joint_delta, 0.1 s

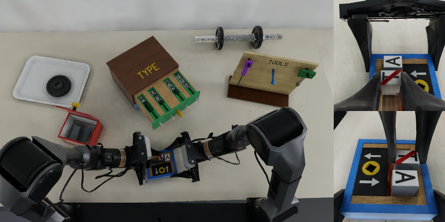R joints 26 117 -28 -77 -56 6, 162 -31 20, -14 81 -57, 99 16 0, 88. L joints -38 103 -21 51 -44 -10, 171 15 51, 11 -78 -62, -99 -14 0, 22. Camera -1 -4 865, 38 -2 -92, -3 -100 1

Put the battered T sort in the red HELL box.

R497507500497523492488 L496477494520518468495
